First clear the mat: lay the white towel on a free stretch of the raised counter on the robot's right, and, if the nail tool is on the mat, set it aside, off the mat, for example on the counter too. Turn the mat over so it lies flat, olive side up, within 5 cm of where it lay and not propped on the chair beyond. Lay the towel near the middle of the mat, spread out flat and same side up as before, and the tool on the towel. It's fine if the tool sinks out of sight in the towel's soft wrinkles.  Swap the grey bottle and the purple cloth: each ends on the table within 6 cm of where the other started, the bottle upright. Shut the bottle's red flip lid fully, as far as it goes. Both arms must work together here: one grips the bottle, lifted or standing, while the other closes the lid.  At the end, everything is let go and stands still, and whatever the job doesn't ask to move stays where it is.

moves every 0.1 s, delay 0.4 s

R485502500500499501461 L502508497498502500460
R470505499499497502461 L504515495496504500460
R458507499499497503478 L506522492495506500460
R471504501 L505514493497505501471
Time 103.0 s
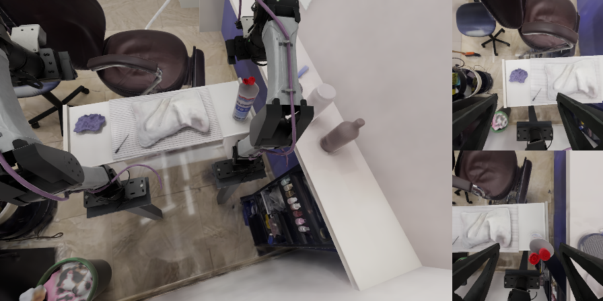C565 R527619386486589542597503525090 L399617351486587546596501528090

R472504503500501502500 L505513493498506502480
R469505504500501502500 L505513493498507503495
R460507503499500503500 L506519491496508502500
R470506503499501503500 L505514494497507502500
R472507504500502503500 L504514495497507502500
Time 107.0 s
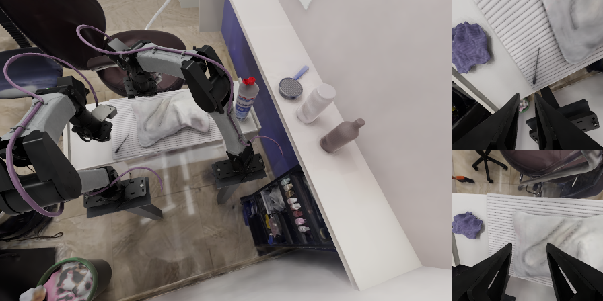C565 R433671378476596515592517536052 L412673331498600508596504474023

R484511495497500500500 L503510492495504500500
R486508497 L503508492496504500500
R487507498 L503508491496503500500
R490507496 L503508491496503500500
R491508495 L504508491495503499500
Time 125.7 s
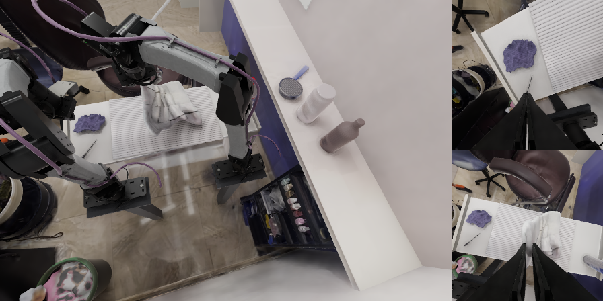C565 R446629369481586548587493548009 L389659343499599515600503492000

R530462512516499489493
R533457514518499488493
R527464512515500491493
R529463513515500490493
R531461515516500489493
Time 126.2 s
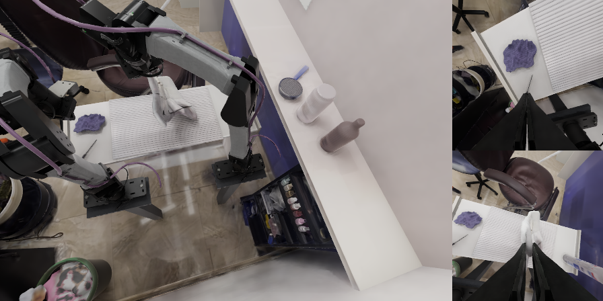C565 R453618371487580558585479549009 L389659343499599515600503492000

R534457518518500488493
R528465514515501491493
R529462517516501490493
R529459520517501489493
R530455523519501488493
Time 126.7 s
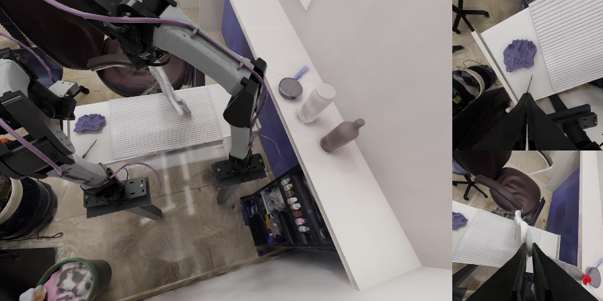C565 R460606374491572569580463548009 L389659343498599515600503492000

R529453527521500489493
R526451529523499491493
R521452529522499494493
R514453531523498496493
R507454534524497497493
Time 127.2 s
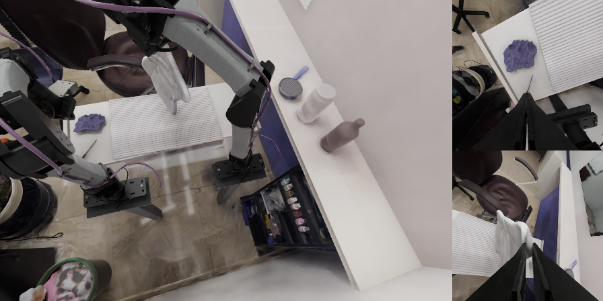C565 R468595380496561579574448543009 L389659343498599515600503492000

R502458534522497497493
R501455536524496499493
R500452537525496501493
R500455534523495502493
R502454532522494504493 L512500510500506501500
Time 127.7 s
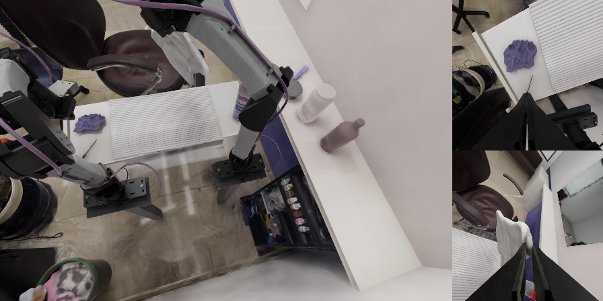C565 R474582391495542590567435535009 L389659343498599515600503492000

R504456531522494504493 L523500519501511501500
R508459531521494504493 L532501526501515502500
R504464521517495504493 L521501518501509502500
R509466522515495504493 L520502519501508503500
R515468524514496503493 L521502521501508503500
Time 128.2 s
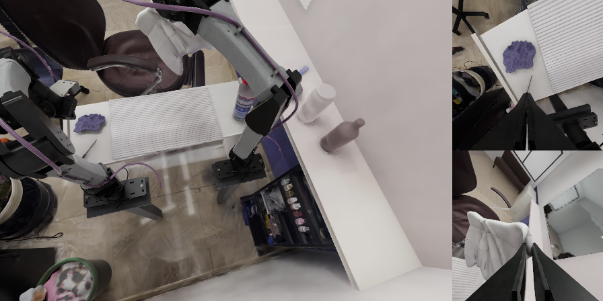C565 R476573405491523597564426523009 L392658345499599515599503486000

R524471531513497503493 L526502526501510504500
R519476523511498503493 L519503521500508503500
R517479521510497502493 L517504521500507503500
R518483522510496502493 L519504522500508504500
R523485527511496501493 L525504527500510504500
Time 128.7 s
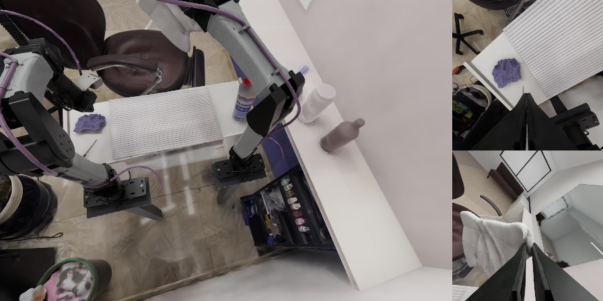C565 R484566416489510599563424515009 L405658354501599517594505467000

R520487523509497501493 L521504521500508504500
R519485522510496501493 L519504521501507504500
R518484523511495501493 L520504522501508504500
R522486529511495501493 L525504528501511504500
R518490526509497501493 L520505523501509504500
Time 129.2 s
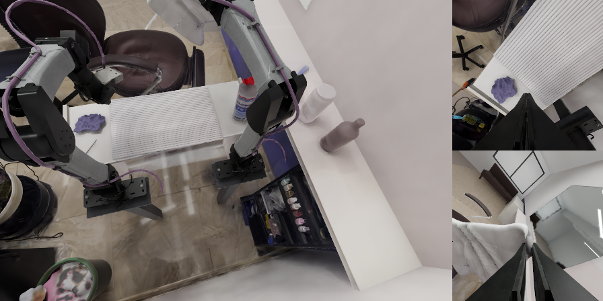C565 R496564426491504599562422509009 L416658363502598518587508451000

R516493528509497500493 L519506522500509504500
R516493529509496500493 L520507522500510504500
R523492532511496499493 L524507527501513505500
R520492527509497500493 L519508520500510504500
R519491526511497500493 L519510520500511504500
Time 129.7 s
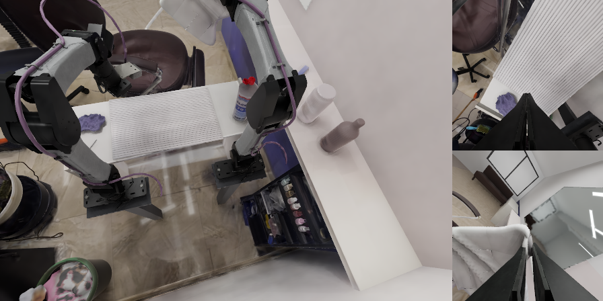C565 R507561434490497599562422504009 L427658370502598519579510439000

R519490527513497500493 L519511523501512505500
R524488530515497500493 L524513528501514505500
R522490525513498500493 L519512522501511505500
R522492526513499500493 L519514522501510504500
R521489526514498500493 L518516524501509504500
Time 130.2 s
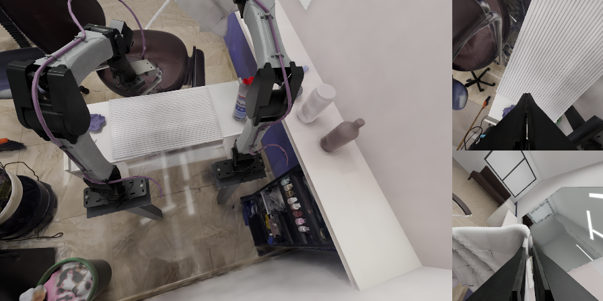C565 R516562444487491599561421501009 L436659379503598520568513428000

R526489529516498500493 L523520529501510504500
R523488524514499500493 L517519523500507504500
R523487522515499501493 L518520522500508504500
R522483522516498501493 L518521523500508504500
R527481525518498501493 L521525528501509504500
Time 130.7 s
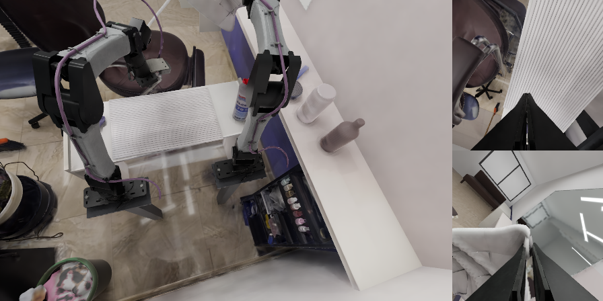C565 R527565456488483598560421494009 L446663389503598521556516419000

R524485520515499501493 L515524520500507504500
R526490521514499501493 L516526519500508504500
R525491522514498501493 L516525522500508504500
R528488524516498501493 L519526527501509504500
R525492519513499501493 L515526520500507504500
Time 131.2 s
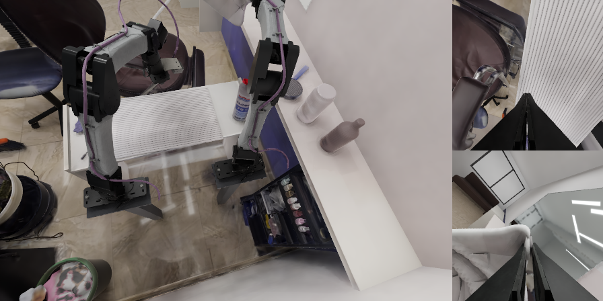C565 R539565466489472595560421484009 L455669398504598522546517413000

R522495517511499501493 L512525513499507504500
R517494514510499501493 L509522512499506504500
R515491512511499501493 L508520513499505504500
R515495511509499501493 L507520510499504504500
R515498510507499501493 L505520506498504504500
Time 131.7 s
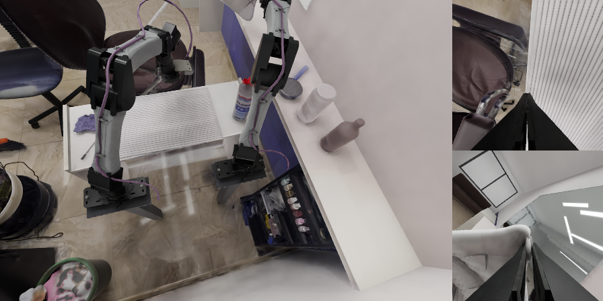C565 R549566476489463592560423476009 L463676406505597523537519409000

R513500509506499502493 L503519503497503504500
R511501508505500502493 L501517504498503503500
R510501508505500502493 L501517503498502503500
R510501508505500501493 L501518502497502503500
R512502508505500501493 L502518503498502503500
